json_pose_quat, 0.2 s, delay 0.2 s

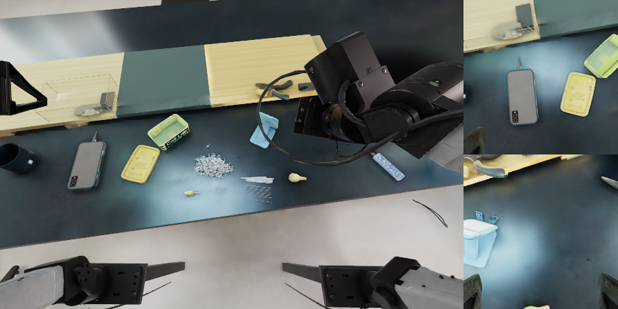R 320 -195 160, 58 -16 -80, -22 -98 4, 85. L 273 352 278, 48 0 -88, -1 -100 0, 98. Camera 59 -3 518, 44 1 -90, 1 -100 -1
{"right": {"position": [0.320, -0.195, 0.160], "rotation": [0.054, 0.943, -0.097, 0.314], "gripper": 0.085}, "left": {"position": [0.273, 0.352, 0.278], "rotation": [0.001, 0.969, -0.004, 0.248], "gripper": 0.098}}

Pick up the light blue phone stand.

{"right": {"position": [0.346, -0.144, 0.125], "rotation": [0.079, 0.910, -0.173, 0.369], "gripper": 0.084}}
